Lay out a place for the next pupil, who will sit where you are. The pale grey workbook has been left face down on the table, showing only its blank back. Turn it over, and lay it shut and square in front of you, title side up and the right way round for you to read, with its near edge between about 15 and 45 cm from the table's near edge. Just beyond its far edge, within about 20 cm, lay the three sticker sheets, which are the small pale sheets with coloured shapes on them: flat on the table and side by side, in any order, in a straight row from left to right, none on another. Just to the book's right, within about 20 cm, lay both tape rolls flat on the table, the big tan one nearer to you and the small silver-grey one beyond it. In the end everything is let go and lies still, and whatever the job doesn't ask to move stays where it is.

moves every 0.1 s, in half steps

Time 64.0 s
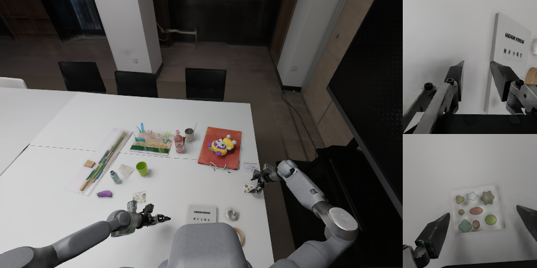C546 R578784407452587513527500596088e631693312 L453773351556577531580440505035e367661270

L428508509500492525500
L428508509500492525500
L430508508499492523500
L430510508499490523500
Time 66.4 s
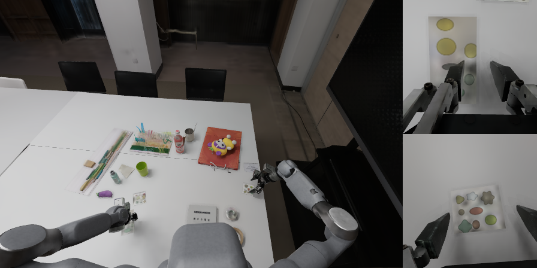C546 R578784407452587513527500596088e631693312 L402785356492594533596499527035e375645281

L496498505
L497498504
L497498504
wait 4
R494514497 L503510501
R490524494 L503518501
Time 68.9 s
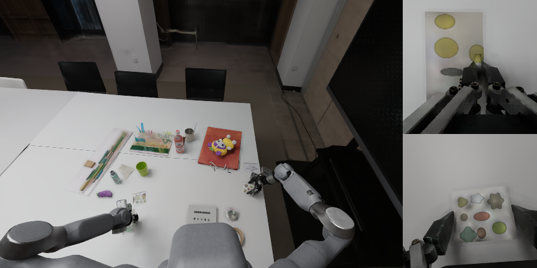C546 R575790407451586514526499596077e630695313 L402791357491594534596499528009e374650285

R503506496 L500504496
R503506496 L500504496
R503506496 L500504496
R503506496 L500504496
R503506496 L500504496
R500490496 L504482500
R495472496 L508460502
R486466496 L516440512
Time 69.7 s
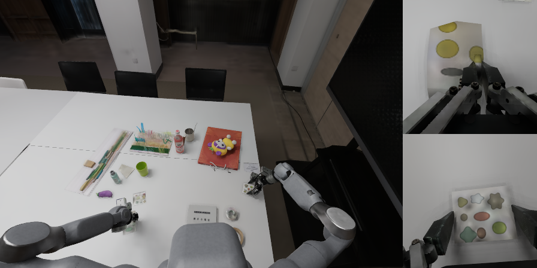C546 R575788406452587513527500596077e631694312 L403786357491594533596499529009e375647283

R482464500501496502490 L520432516500504500493
R481468499 L523432517500506500493
R480472501 L531436529503506501493
R473474501501496502490 L540446533503506501493
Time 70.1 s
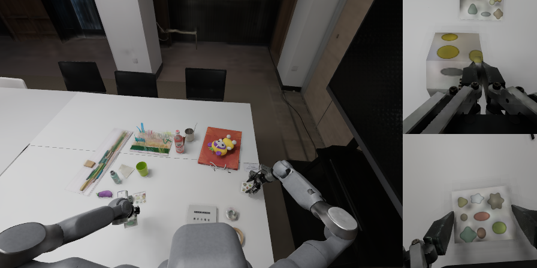C546 R571783405452587512525500597077e631693312 L408774361492594533597499526009e378640281

R478478501 L537460528501506502493
R475480500 L541472530500508500493e504502520
R467482497502496499490 L548480535500508500493e504508532
R463482499 L556486545500508500493
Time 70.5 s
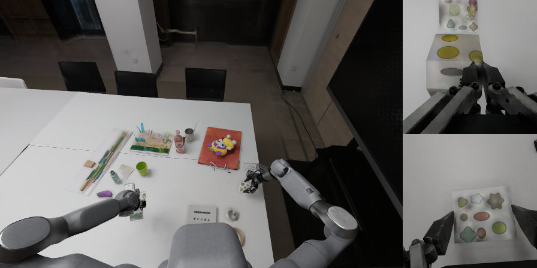C546 R567781405452587511523500597077e631692313 L417768368494594534598499521009e381639286

R463484499501496502490 L556494545500508500493
R465486498501496502490 L553498544501508502493
R465490498 L554500542500508500493e516514555
R461490498503496501490e495510507 L557500542500508500493e512520552
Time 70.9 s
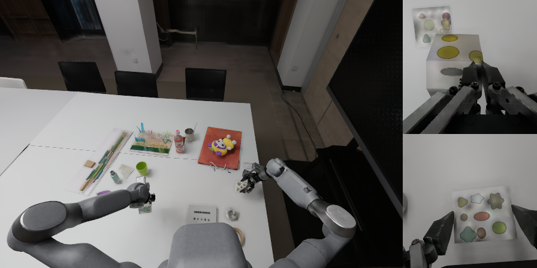C546 R561779404452587511521500598077e630692314 L428767376495594534599499516009e386639298

R462492497501494502490e493512508 L555502543500506500493
R461494496 L556500545500508500493
R464496496500496500490 L554500546500508500493e520518550
R464496496 L555500543500508500493e515526549
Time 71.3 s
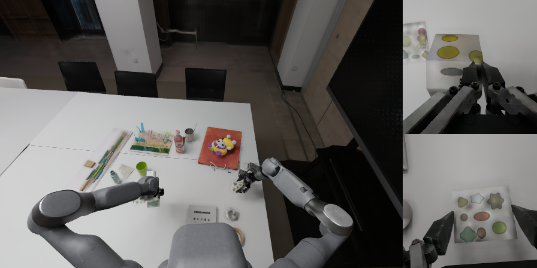C546 R554779403451587509519500598077e628693316 L439767385497594534599499510009e391641308

R464496496501496502490 L557502542500506500493
R464496496501494502490 L558500544502508499493
R464498496 L556500545502508499493e522524545
R464500496 L554502542500506500493e517534545
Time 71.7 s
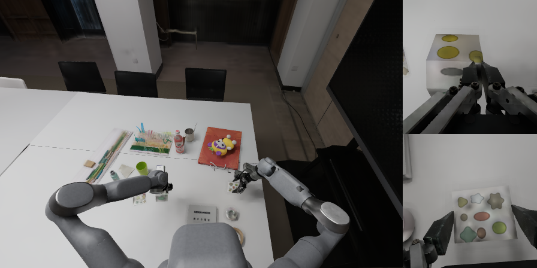C546 R548779403451587508516500599077e627694318 L450768393499594534600499505009e396644317

R465500494500496500490 L557502542500506500493
R463500495 L558504541500508500493
R464502496501496502490 L558506541500508500493e527532542
R466504496501494502490 L559512534500508500493e521544543
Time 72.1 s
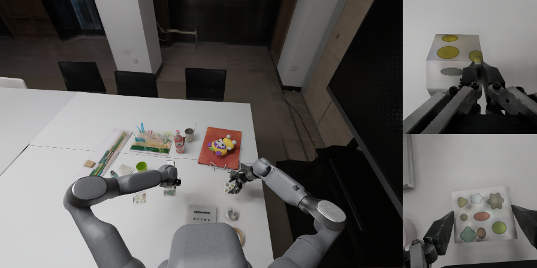C546 R542780402451587507514500599077e625695320 L462768401501594534600499500009e402649326

R465506494 L562518531500506500493
R466508496 L562524523500508500493
R468512495500496500490 L560528520500508500493e527544538
R470514495 L558536510500506500493e519554535
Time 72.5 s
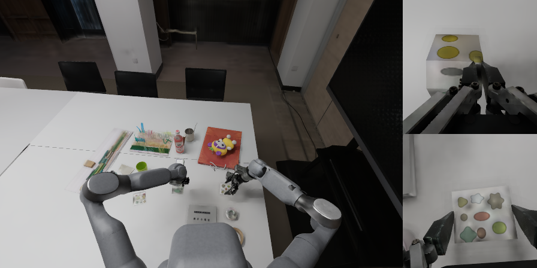C546 R536782401451587506512499599077e623696323 L474773405502594534600500495009e408656334

R471516497500496500490 L561542499499506498493
R478520496498496501490 L559546496
R482522496498496501490 L553548497
R487526498 L548552497e520568528
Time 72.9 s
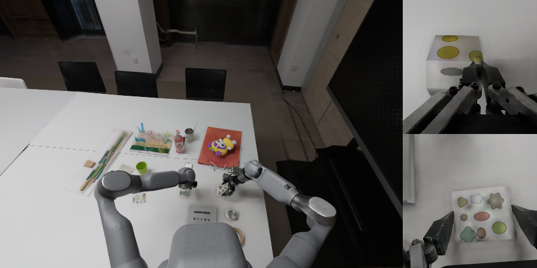C546 R532785401450587505509500600077e620698325 L485782405503594535600500492009e415664340

R488528499500498500490 L544554497e514578526
R490526498 L535550493
R493522499 L520538496
R497512499 L507518501
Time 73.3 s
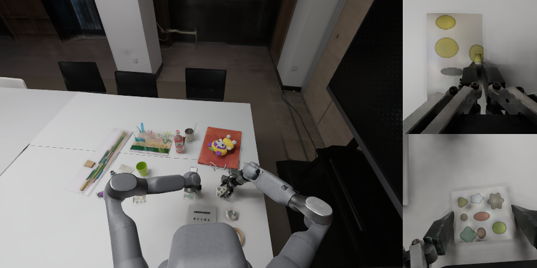C546 R530790400450587504509500600077e619699326 L490790404503594534600499492009e417675343

R500506500 L503508501e488536499
R500500500500500500514 L500502500500500500519e483538498
R500500500500500500512 L501504497499498498519
R500500500500500500510 L501502497500500500515
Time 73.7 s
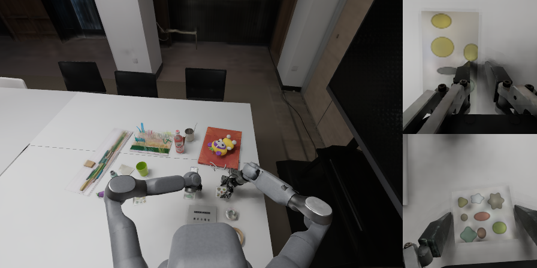C546 R530790400450587504508500600086e619699326 L491790405504594535600499492022e415679343

Re499488503 L496504497499500503506
R500490500e501484502 L495496496e486520496
R501480502 L496486497e483520493
R501456502 L503462496
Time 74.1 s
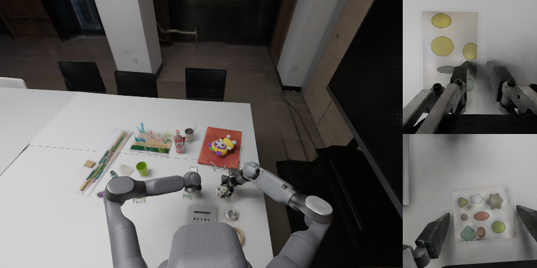C546 R531788400451587504508500600088e619697327 L490789404502594533600500493026e414680343

R504440500 L506438499
R504430503 L505426502
R504432503 L505428502e480486488
R501458502 L505456502e485500492
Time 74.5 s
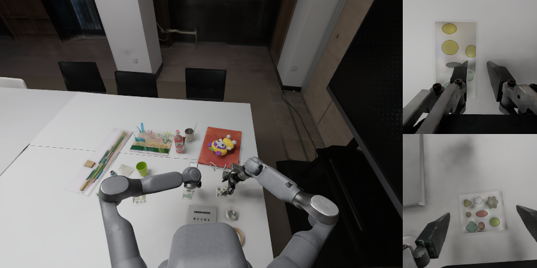C546 R532777400451587504508500600088e621693325 L490777404502594534600501492026e411677341

R499480503 L508482502
R499496498 L504498498
R499496498 L503496501
L501496502
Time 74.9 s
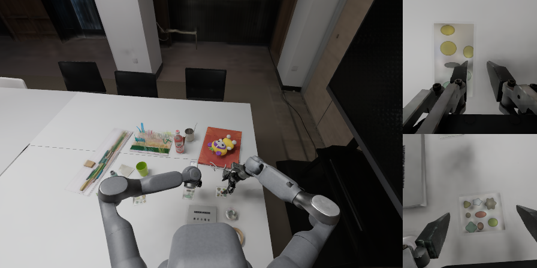C546 R532776401450587504508500600088e621692325 L491776403503594534600500492026e410677341

hold
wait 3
R520492494 L480502497502496499508
R539484488 L458502493504494498508
R558476490 L440504489504494500506
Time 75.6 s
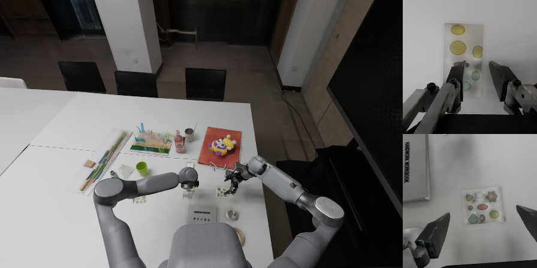C546 R537774399450587504508501600088e624691322 L485776403502593536600499495032e406678338

R565474486 L436506486503494501500
R569472486 L434504487503494501500e447514465
R569472486 L434504490504494500500e445516461
R568470487 L436506486504494498500
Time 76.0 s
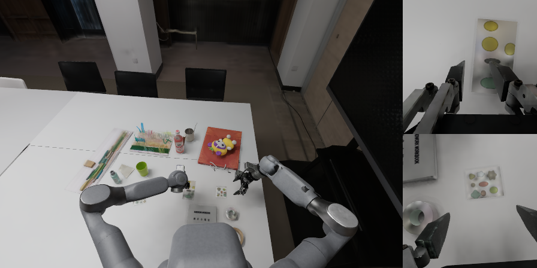C546 R550768395450587504508501600088e630688314 L471777401500592539600500500033e395679331

R568470487 L438506486504494498500
R568470487 L433506486504494500500
R569472486 L434506487504494500500
R569472486 L434504487503494501500
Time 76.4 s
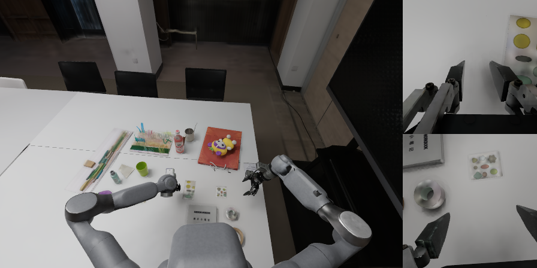C546 R563763391450587503508501600088e635686306 L457778399498591541600500504033e386680322

R569472486 L434504487503492501500
R557476492 L435504489504494500500
R544482497 L435504489504494498500
R522490499 L433504488504494498500
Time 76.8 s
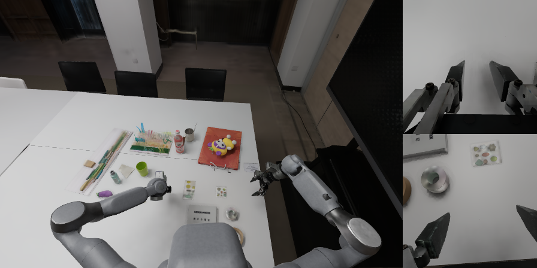C546 R573759389450587503508501600088e637685300 L443779397496590544600500509033e378681313

R510496502 L434502490504494500500
R502498504 L434506487503494501500
L434504487503494501500
L433504488504492500500
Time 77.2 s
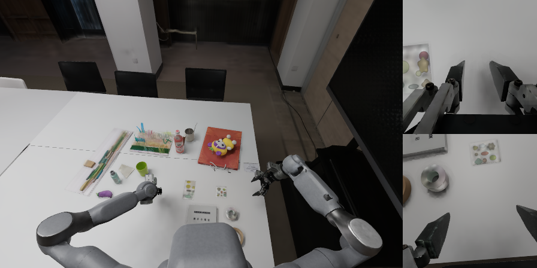C546 R573759389450587504509501600088e637685300 L429780395493589546599500514033e372681303

L435506489504492498500
L462504493
L468504495502498499500
L464504496504498500500
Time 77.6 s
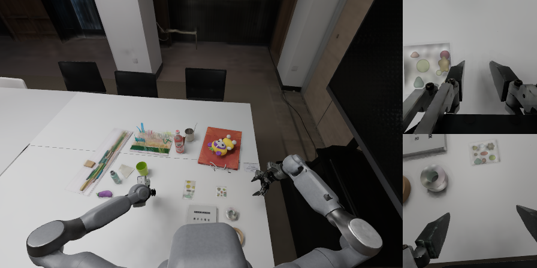C546 R573758389450587504509500600088e637685300 L420780394493588548599499516033e369682295

L458508493
L477506494500496500500
L482508496
Re500486500 L483512498502496499500
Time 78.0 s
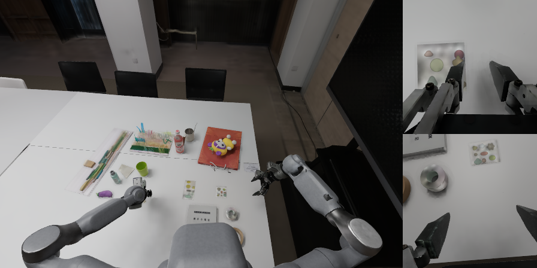C546 R573758389450587504508500600088e637685300 L415781393491587549598499519033e368683292

Re500484500 L482514496
L486512496
L486510499
L486510499500498500500
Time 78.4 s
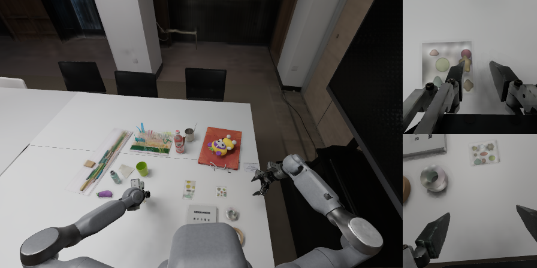C546 R573758390450587504508500600088e637684300 L412783393491587549598499520033e367684290

L486512499
L491508500
L495504498
L497500499
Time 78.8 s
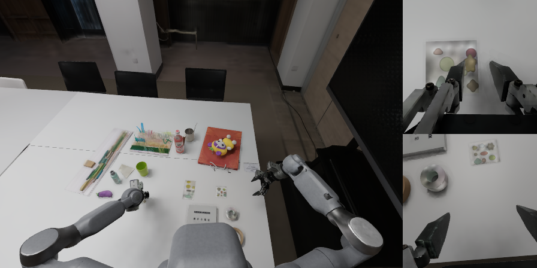C546 R573758389450587504509500600088e637683300 L411784392491587549598499520033e367684290

hold
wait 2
L504512503502496499500
L504520503503492501500
L506526499498492501500
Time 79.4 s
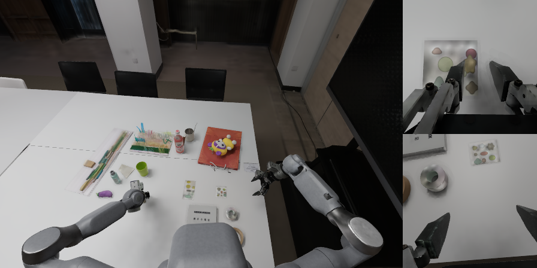C546 R573758389450587504509500600088e637683300 L411787393489586549597499524033e367684291

L504516498
L499510503
L496512502
L499516503
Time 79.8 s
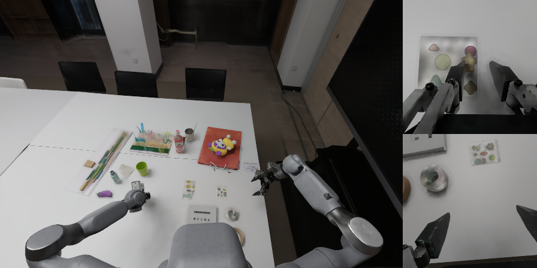C546 R573758389450587504509500600088e637683300 L411789393488587549597499525033e368685293

L501516502
L501510502500498500484
L500506500500498500484
L501506497500500500471
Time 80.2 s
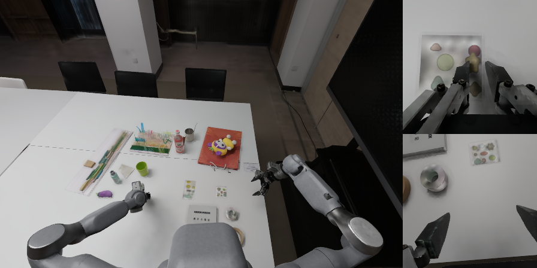C546 R573758389450587504509500600088e637683300 L411790394488586549597499526017e368685294

L503506496500500500479
L503508496500500500488
L501508497498500501493
L501506497498500501493
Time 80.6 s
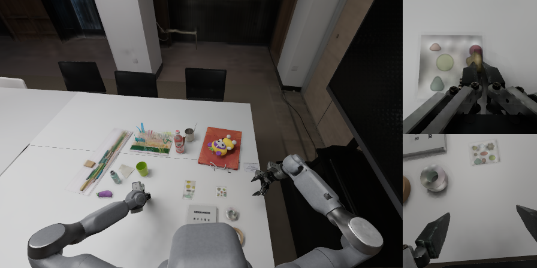C546 R573758389450587504509500600088e637683300 L411791394488586549597499526009e368685294

L501506497498500501493
L501504497
L501504497
L501504497
L501504497
L501504497
L501504497
L505484497
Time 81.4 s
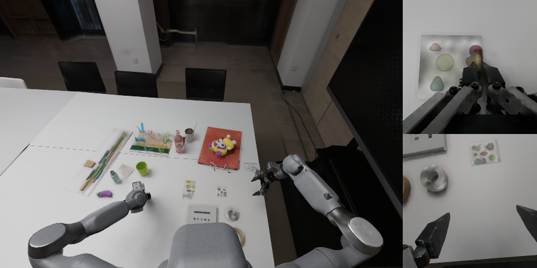C546 R573758389450587504509500600088e637683300 L411791393487586549597500526009e368685294

L511462499
L526424506502514499493
L533396514504528498493
L550400521504532498493
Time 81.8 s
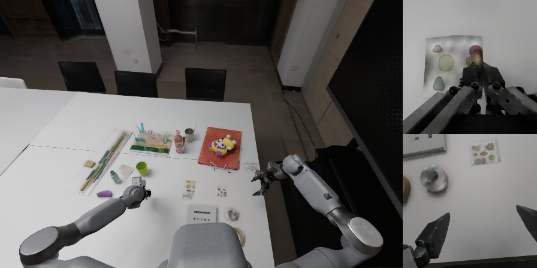C546 R573758389450587504509500600088e637683300 L416777394494587549599500514009e367682291

L561414524504532498493
L571442523502534499493
L568458525503532501493e513468529
L567478523503532501493e517466536
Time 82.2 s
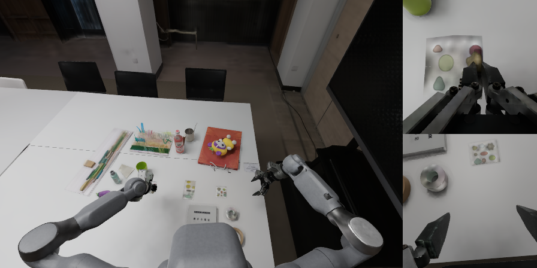C546 R573758389450587504509500600088e637683300 L431767398506587550599499489009e369678294

L561486522501532502493
L562496519500532500493
L564496522500532500493
L563498521500532500493e529460546
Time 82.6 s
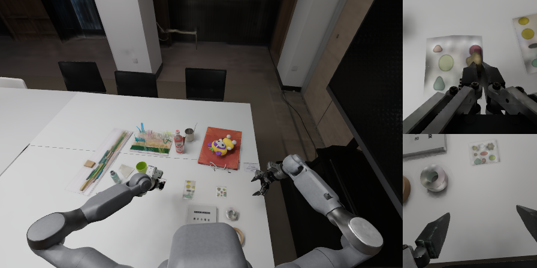C546 R573758389450587504509500600088e637683300 L445766401518587546594498466009e373674302

L563498521500532500493e535450549
L557496522502532504493
L560498523503532501493
L563500521500532500493
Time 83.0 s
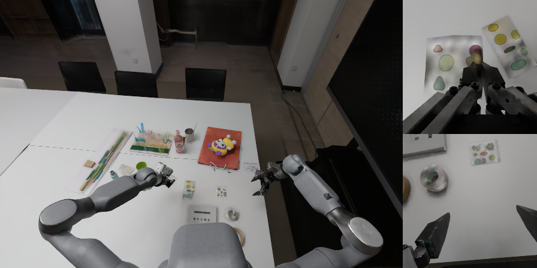C546 R573758389450587504509500600088e637683300 L458766404529587541583499444009e380666311

L563500521500530500493e553452553
L565496524502532499493e563442555
L556496524502532504493
L554498525502530504493
